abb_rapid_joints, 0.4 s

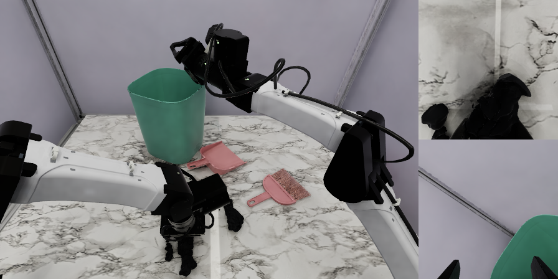R joints 43 140 139 4 -1 53, 527 76 356, 74 67 6, 44 -41 -80, 65. L joints -66 117 79 -45 -16 -66, 213 58 14, 32 2 -95, 3 -100 -1, 38. Camera -90 -1 568, 77 -1 -64, 0 -100 1
T_ROB_R: MoveAbsJ [42.6,140.3,139.1,3.8,-0.6,53.3], vmax, fine, tool0;
T_ROB_R: g_MoveTo 65.0;
T_ROB_L: MoveAbsJ [-65.8,117.5,79.3,-44.9,-16.3,-66.2], vmax, fine, tool0;
T_ROB_L: g_MoveTo 38.0;

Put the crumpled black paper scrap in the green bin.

T_ROB_R: MoveAbsJ [42.5,134.2,134.4,1.0,-0.3,53.8], vmax, fine, tool0;
T_ROB_R: g_MoveTo 66.0;
T_ROB_L: MoveAbsJ [-65.7,114.8,83.5,-52.0,-15.8,-66.2], vmax, fine, tool0;
T_ROB_L: g_MoveTo 0.0;
